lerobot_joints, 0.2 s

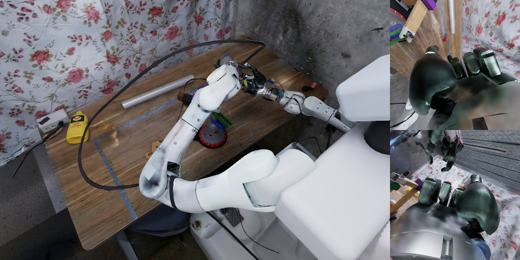R joints -81 -33 1 -117 96 -13 19, 477 -166 338, 45 30 84, -73 -42 54, 45, tips 39 -130 245, 40 -189 246, 37 -138 147, 59 -137 142, 72 -143 123. L joints 13 45 43 -140 51 -13 -59, 464 -37 337, 52 9 -85, 51 -83 23, 35, tips -34 149 231, -33 196 230, -9 153 138, 12 156 132, 27 165 118. Camera -57 482 1002, 47 -35 -81, -59 -80 0
{"right_j1.pos": -81.4, "right_j2.pos": -32.9, "right_j3.pos": 0.9, "right_j4.pos": -116.6, "right_j5.pos": 96.5, "right_j6.pos": -12.5, "right_j7.pos": 18.8, "right_grip.pos": 47, "right_thumb_x.pos": 39.5, "right_thumb_y.pos": -129.9, "right_thumb_z.pos": 245.1, "right_index_x.pos": 40.4, "right_index_y.pos": -189.0, "right_index_z.pos": 246.3, "right_middle_x.pos": 36.8, "right_middle_y.pos": -137.6, "right_middle_z.pos": 146.5, "right_ring_x.pos": 59.1, "right_ring_y.pos": -137.0, "right_ring_z.pos": 141.9, "right_little_x.pos": 72.5, "right_little_y.pos": -143.1, "right_little_z.pos": 123.0, "left_j1.pos": 12.6, "left_j2.pos": 44.8, "left_j3.pos": 43.4, "left_j4.pos": -139.7, "left_j5.pos": 51.4, "left_j6.pos": -13.5, "left_j7.pos": -58.8, "left_grip.pos": 37, "left_thumb_x.pos": -34.2, "left_thumb_y.pos": 149.2, "left_thumb_z.pos": 231.4, "left_index_x.pos": -32.6, "left_index_y.pos": 195.8, "left_index_z.pos": 230.1, "left_middle_x.pos": -9.2, "left_middle_y.pos": 153.0, "left_middle_z.pos": 137.5, "left_ring_x.pos": 12.3, "left_ring_y.pos": 155.6, "left_ring_z.pos": 131.7, "left_little_x.pos": 26.6, "left_little_y.pos": 165.2, "left_little_z.pos": 118.3}

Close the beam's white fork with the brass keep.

{"right_j1.pos": -81.4, "right_j2.pos": -32.9, "right_j3.pos": 0.9, "right_j4.pos": -116.6, "right_j5.pos": 96.5, "right_j6.pos": -12.5, "right_j7.pos": 18.8, "right_grip.pos": 0, "right_thumb_x.pos": 39.4, "right_thumb_y.pos": -129.7, "right_thumb_z.pos": 245.1, "right_index_x.pos": 40.5, "right_index_y.pos": -188.6, "right_index_z.pos": 246.3, "right_middle_x.pos": 36.8, "right_middle_y.pos": -137.6, "right_middle_z.pos": 146.5, "right_ring_x.pos": 59.1, "right_ring_y.pos": -137.0, "right_ring_z.pos": 141.9, "right_little_x.pos": 72.5, "right_little_y.pos": -143.1, "right_little_z.pos": 123.0, "left_j1.pos": 13.2, "left_j2.pos": 42.9, "left_j3.pos": 40.0, "left_j4.pos": -134.9, "left_j5.pos": 42.7, "left_j6.pos": -9.1, "left_j7.pos": -52.6, "left_grip.pos": 35, "left_thumb_x.pos": -34.2, "left_thumb_y.pos": 149.1, "left_thumb_z.pos": 231.4, "left_index_x.pos": -32.5, "left_index_y.pos": 195.4, "left_index_z.pos": 230.0, "left_middle_x.pos": -9.2, "left_middle_y.pos": 153.0, "left_middle_z.pos": 137.5, "left_ring_x.pos": 12.3, "left_ring_y.pos": 155.7, "left_ring_z.pos": 131.5, "left_little_x.pos": 26.6, "left_little_y.pos": 165.2, "left_little_z.pos": 118.3}
